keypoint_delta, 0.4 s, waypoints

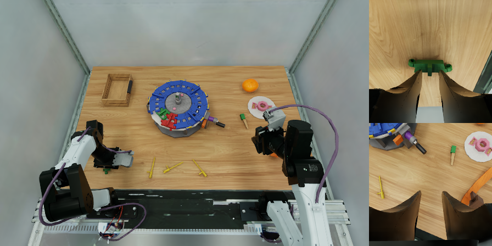R 254 723 356, -32 54 78, 92 -1 38, 36. L -348 911 328, 16 99 -1, -11 0 -99, 28. Camera 941, -2 86 50, 100 2 0

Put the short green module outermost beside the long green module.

R500500500496500498504500502 L500500500502501529496501473
